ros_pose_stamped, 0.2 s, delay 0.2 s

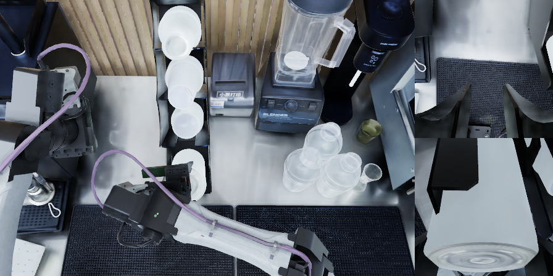R 268 66 188, 70 -5 -71, 71 11 69, 75. L 295 269 327, 57 0 -82, 9 -99 5, 32. Camera -3 4 948, 45 3 -89, 3 -100 -2
right_pose: {position: {x: 0.2675, y: 0.0661, z: 0.1878}, orientation: {x: 0.624, y: 0.683, z: 0.234, w: 0.299}}
right_gripper: {position: 0.0750}
left_pose: {position: {x: 0.2947, y: 0.2688, z: 0.3272}, orientation: {x: 0.953, y: 0.049, z: 0.299, w: 0.013}}
left_gripper: {position: 0.0317}

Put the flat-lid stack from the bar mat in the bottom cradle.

right_pose: {position: {x: 0.2703, y: 0.0653, z: 0.1831}, orientation: {x: 0.617, y: 0.693, z: 0.234, w: 0.288}}
right_gripper: {position: 0.0355}
left_pose: {position: {x: 0.2945, y: 0.2689, z: 0.3271}, orientation: {x: 0.953, y: 0.049, z: 0.299, w: 0.013}}
left_gripper: {position: 0.0320}
